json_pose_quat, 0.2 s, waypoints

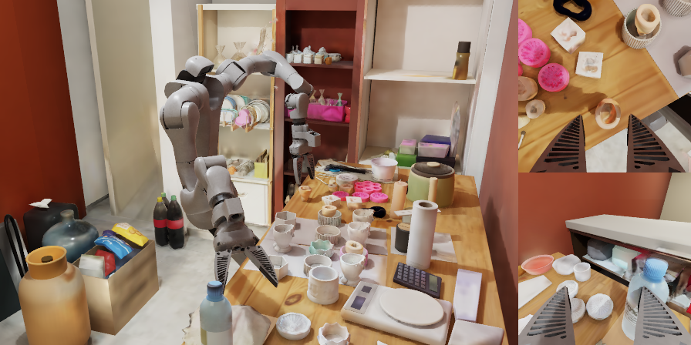R 178 -737 203, 52 -73 -44, -81 -58 0, 119. L 97 258 101, 15 -8 -99, -50 -87 0, 76. Base. Camera 479 -1609 821, -28 90 -34, 95 30 0
{"right": {"position": [0.178, -0.737, 0.203], "rotation": [0.242, 0.754, -0.388, 0.472], "gripper": 0.119}, "left": {"position": [0.097, 0.258, 0.101], "rotation": [0.020, 0.962, -0.258, 0.083], "gripper": 0.076}, "base": [0.000, 0.000, 0.000]}

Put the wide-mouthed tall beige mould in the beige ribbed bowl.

{"right": {"position": [0.177, -0.737, 0.202]}, "left": {"position": [0.097, 0.256, 0.102], "rotation": [0.020, 0.962, -0.260, 0.084], "gripper": 0.078}}
